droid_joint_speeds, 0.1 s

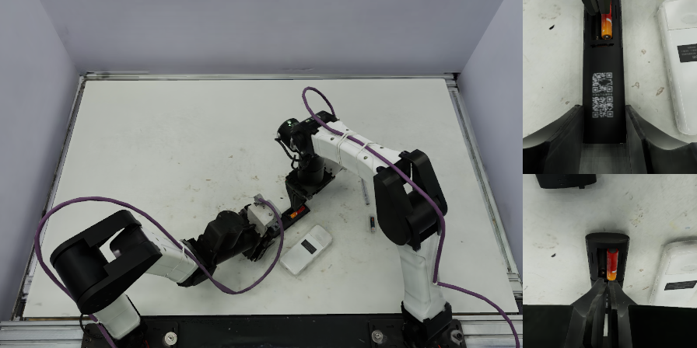R joints 33 122 97 -70 1 84, 301 -66 46, -6 -5 -100, -78 -62 8, 0. L joints -51 96 23 45 1 0, 237 12 19, 54 -70 -46, -79 -61 0, 40. Camera -153 26 947, 51 0 -86, -1 -100 0

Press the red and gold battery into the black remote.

[0.01, 0.01, 0.02, 0.00, 0.00, 0.01, 1.00, -0.01, -0.01, 0.01, -0.03, -0.01, 0.00, 0.78]
